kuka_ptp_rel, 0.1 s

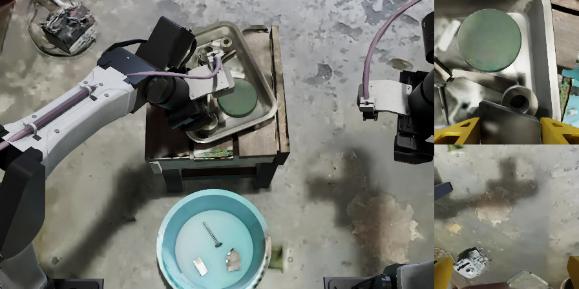R joints -3 93 81 -78 1 -81, 285 -329 493, -1 -1 -100, 98 -21 -1, 91. L joints -33 112 83 -38 18 35, 353 24 424, 14 -45 -88, -95 -32 1, 42. Camera 16 -4 1201, 32 0 -95, -1 -100 0

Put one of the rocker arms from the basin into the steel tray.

L: PTP_REL {A1 1.41, A2 2.50, A3 3.22, A4 -1.60, A5 1.25, A6 2.68}
L: GRIP(0.0)
